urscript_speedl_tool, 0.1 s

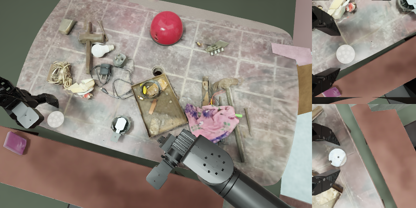R 48 744 14, 0 100 0, -78 0 63, 65. L -432 688 144, 0 100 0, -70 0 -71, 87. Camera 761, -1 97 26, 100 1 0

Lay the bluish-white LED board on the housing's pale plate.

speedl(in_tool([0.001, 0.002, 0.026, 0.00, 0.00, 0.00]), a=5) # right
rq_move(104) # right
speedl(in_tool([0.000, 0.000, 0.000, 0.00, 0.00, 0.00]), a=5) # left
rq_move(49) # left
